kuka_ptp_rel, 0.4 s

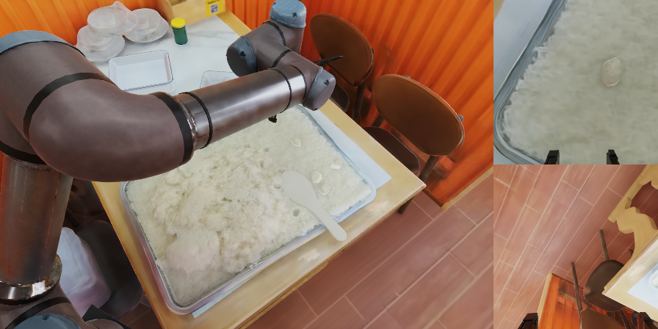R joints 46 -126 109 -95 -71 -42, 377 -365 428, 48 -1 -88, -3 100 -3, 88. L joints 72 -54 74 -110 -91 -102, 721 208 105, -1 0 -100, -100 10 1, 45. Camera 128 13 795, 48 24 -84, 44 -90 0

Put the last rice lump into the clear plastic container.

L: PTP_REL {A1 -3.10, A2 -1.69, A3 2.29, A4 -0.91, A5 -0.03, A6 4.24}
L: GRIP(45.1)
